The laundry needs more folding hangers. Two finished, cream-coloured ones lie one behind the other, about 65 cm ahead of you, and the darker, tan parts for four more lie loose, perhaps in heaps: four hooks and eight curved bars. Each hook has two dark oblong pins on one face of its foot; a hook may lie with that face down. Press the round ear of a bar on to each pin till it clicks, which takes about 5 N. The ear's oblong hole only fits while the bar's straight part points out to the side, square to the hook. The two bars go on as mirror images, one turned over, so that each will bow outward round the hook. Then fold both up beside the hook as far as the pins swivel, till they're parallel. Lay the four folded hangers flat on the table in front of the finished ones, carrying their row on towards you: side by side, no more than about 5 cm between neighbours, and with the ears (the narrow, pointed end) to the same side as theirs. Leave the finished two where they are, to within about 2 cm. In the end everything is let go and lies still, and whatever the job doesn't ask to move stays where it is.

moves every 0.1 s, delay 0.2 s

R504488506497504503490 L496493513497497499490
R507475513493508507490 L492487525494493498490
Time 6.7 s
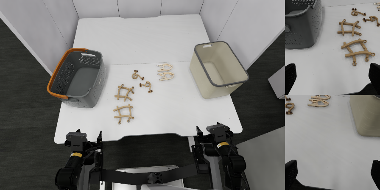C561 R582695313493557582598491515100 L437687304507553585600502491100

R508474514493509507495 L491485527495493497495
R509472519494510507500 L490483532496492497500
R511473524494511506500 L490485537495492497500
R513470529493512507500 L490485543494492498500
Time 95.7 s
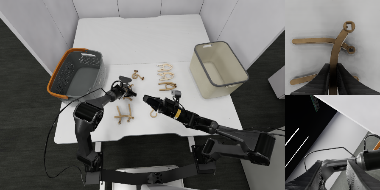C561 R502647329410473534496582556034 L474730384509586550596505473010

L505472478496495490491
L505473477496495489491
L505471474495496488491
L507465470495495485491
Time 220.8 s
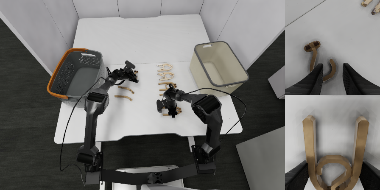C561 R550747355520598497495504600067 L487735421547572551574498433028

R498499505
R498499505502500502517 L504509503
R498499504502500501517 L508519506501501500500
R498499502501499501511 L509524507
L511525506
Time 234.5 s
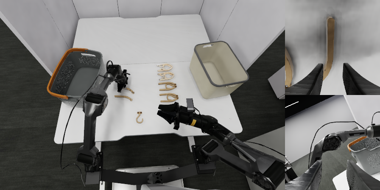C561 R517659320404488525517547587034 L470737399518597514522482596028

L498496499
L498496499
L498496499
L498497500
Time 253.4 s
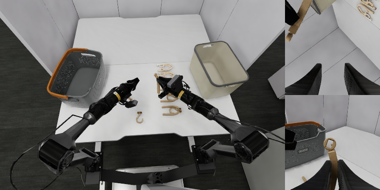C561 R520671369430517570570497571010 L492673368559525577443580518032

R504516520501505485491 L482517525489487502500
R503521519499503484491 L480520524488487502500
R503524519499503482491 L479523525486485502500
R502517514499502486491 L484518519489488502500
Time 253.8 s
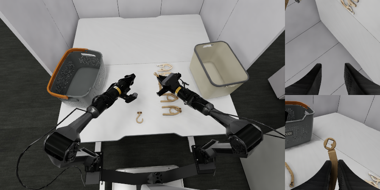C561 R522679377439529574573484566010 L486678377546536581439579500032

R502522512498500483491 L482522518486488502500
R501526513497499482491 L481525519484487502500
R500533512495497478491 L479531519481485502500
R500536510494496476491 L479535516479485502500
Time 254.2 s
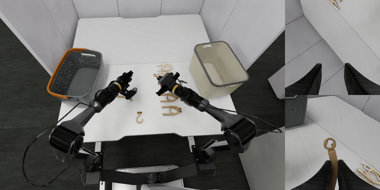C561 R523688381447542574571474566010 L481684384534547581439577481032

R499537505493493477491 L481536511478486501500
R499537503493491477491 L483536508477487501500
R497536499492489479491 L486536503477488500500
R494535496490488481491 L488536500477489500500
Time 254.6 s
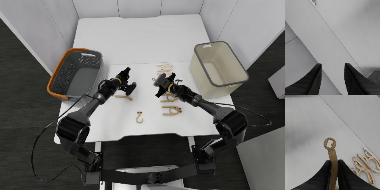C561 R523702384457561567559463572010 L475695390521564574443569456032

R493534492489487483491 L491535496476490499500
R491533489489486484491 L493534494476491499500
R490531486489484486491 L497533490475492498500
R489530485488483487491 L499532488475493497500
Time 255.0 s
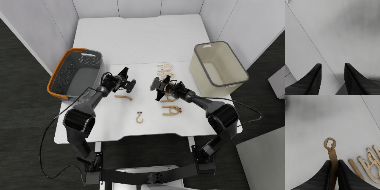C561 R522715381464577553541462583010 L472706391514580558450556434032

R488527483488481489491 L502529484475495496500
R487526481488480491491 L503527482475496495500
R486524479488480493491 L506524480474497495500
R486523478488479494491 L508522479474498494500
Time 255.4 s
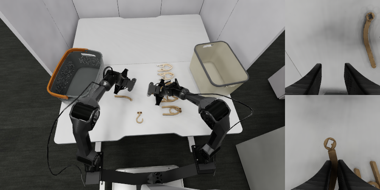C561 R519726376468588534519471594010 L472716389513592537458539418032

R485520476488479496491 L506514483482499496500
R484518476488478497491 L503507488490500497500
R488510483492485499492 L501501492495501499500
R489507484493486500492 L501499495
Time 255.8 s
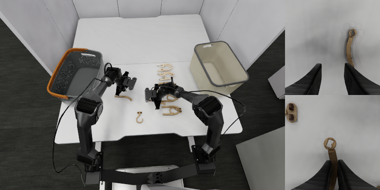C561 R515735368469594513496485599010 L474723385518597516463522410032

R490506485494487501492 L500499495
R489506485494486501492 L500499495
R492504489495489500492 L500499495
R493502491496491501492 L500499497
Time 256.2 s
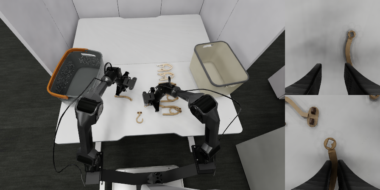C561 R512739362468595500481493598010 L474723385518597515463521409032

R494501492497492501492
R494500492497492502492
R494500492497493502492
R494500492497493502492
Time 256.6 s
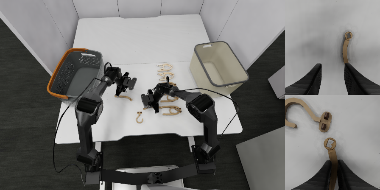C561 R510741359467594493472498596010 L474723384519597513463519409032

R494500492497493501492
R495500493497493501492
R496499495498495501492
R498498497499497501492
